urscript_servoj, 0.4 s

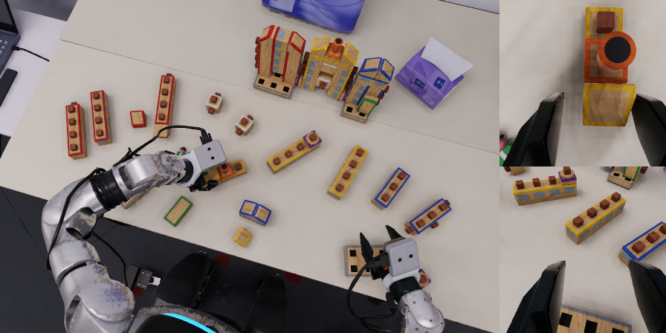R joints -5 -56 -8 -14 37 35 40, 320 -205 112, 68 54 -49, 64 -76 5, 49. L joints -44 61 -42 -6 -62 59 -10, 310 155 34, 37 -33 -87, -65 -76 1, 49. Camera 137 -22 857, 26 12 -96, 43 -90 0
servoj([-0.0811, -0.9694, -0.1439, -0.2462, 0.6402, 0.6066, 0.6944]) # right
rq_move(105) # right
servoj([-0.7640, 1.0674, -0.7259, -0.1088, -1.0806, 1.0301, -0.1781]) # left
rq_move(104) # left

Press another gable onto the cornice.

rq_move(104) # right
servoj([-0.7716, 1.2274, -0.6307, -0.2542, -1.1865, 1.0929, -0.2333]) # left
rq_move(103) # left
